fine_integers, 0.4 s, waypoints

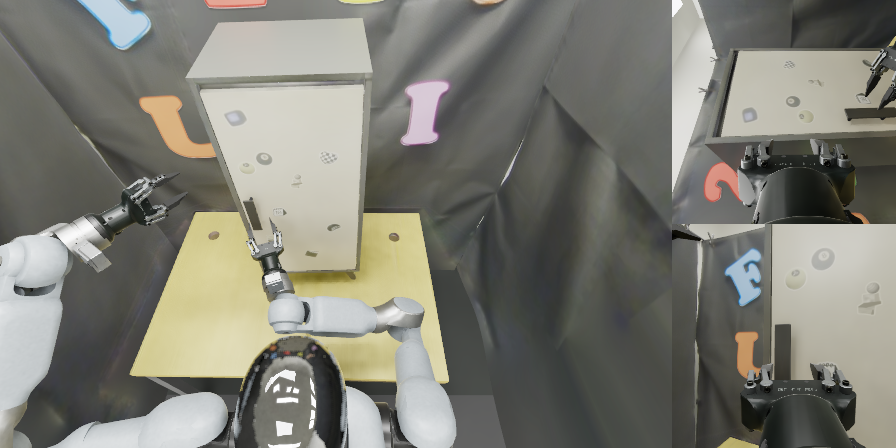R 531 187 519, 93 33 16, 34 -94 1, 58. L 465 318 742, 78 -62 -9, -7 5 -100, 59. Camera -71 -62 1250, 63 2 -78, 0 -100 -2
53148,18709,51865,-18527,-3280,-21857,5771,46455,31799,74227,-8535,17701,-16224,5877

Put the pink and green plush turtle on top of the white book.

51157,18249,52001,-18364,-3279,-21864,5832,46509,31824,74186,-8539,17700,-16216,6006
